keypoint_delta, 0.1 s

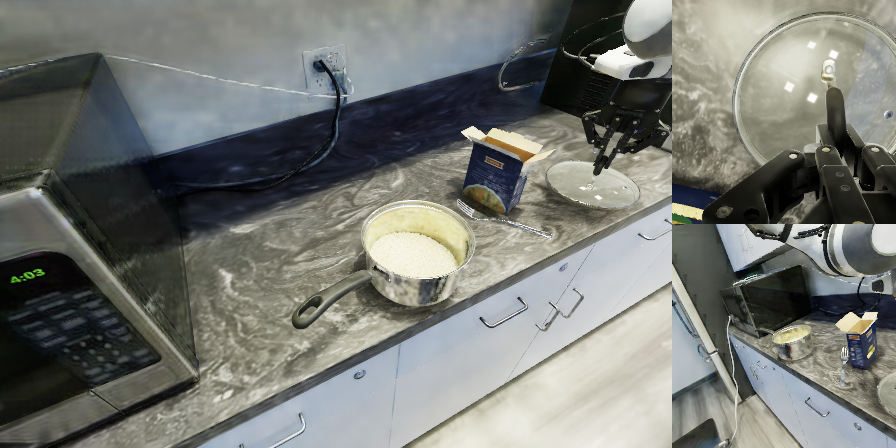R 503 381 565, -1 100 1, 78 1 -63, 14. Camera 466, -5 67 74, 100 8 0

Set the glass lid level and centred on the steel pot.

R486398477515501490492500506
